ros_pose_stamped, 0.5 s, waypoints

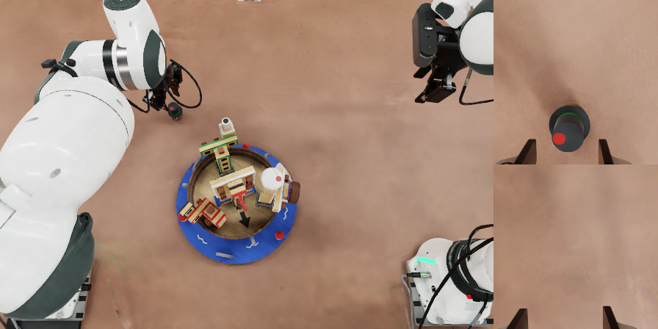R 390 -396 272, 0 0 -100, 99 -15 0, 65. L 455 236 100, 1 0 -100, 86 -52 1, 54. Camera 0 1 849, 32 1 -95, 1 -100 0
right_pose: {position: {x: 0.3902, y: -0.3958, z: 0.2719}, orientation: {x: -0.757, y: -0.653, z: -0.002, w: 0.002}}
right_gripper: {position: 0.0654}
left_pose: {position: {x: 0.4549, y: 0.2362, z: 0.0998}, orientation: {x: 0.871, y: 0.492, z: 0.002, w: 0.002}}
left_gripper: {position: 0.0544}

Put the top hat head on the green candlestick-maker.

right_pose: {position: {x: 0.3902, y: -0.3960, z: 0.2719}, orientation: {x: -0.757, y: -0.653, z: -0.001, w: 0.002}}
right_gripper: {position: 0.0660}
left_pose: {position: {x: 0.4543, y: 0.2379, z: 0.0763}, orientation: {x: 0.826, y: 0.563, z: 0.000, w: -0.001}}
left_gripper: {position: 0.0549}
